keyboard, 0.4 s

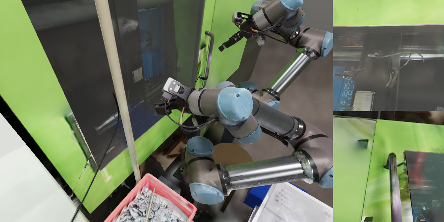R 278 305 855, -59 70 39, -55 0 -84, 52. L -8 383 520, -57 46 68, -73 9 -67, 88. Camera 780, 0 64 76, 100 0 0

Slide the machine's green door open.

R> a8 f1 w4
